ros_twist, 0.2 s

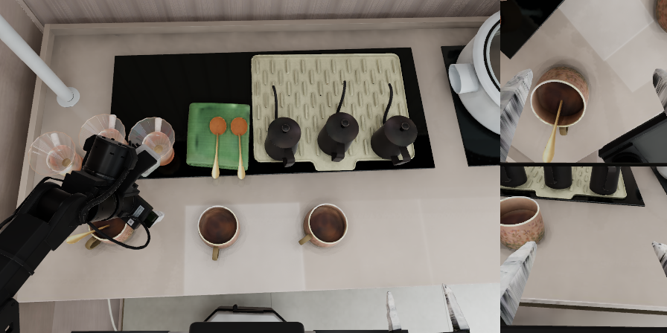R 130 -322 136, 98 7 -17, 7 -100 4, 101. L 309 201 151, 27 -15 -95, -63 -77 -5, 99. Camera 154 -1 853, 30 -1 -95, 0 -100 1

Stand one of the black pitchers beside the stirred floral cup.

right_twist: {linear: {x: 0.000, y: 0.000, z: 0.000}, angular: {x: 0.00, y: 0.00, z: 0.00}}
right_gripper: {position: 0.101}
left_twist: {linear: {x: 0.067, y: -0.126, z: -0.001}, angular: {x: -0.17, y: -0.28, z: 0.16}}
left_gripper: {position: 0.101}
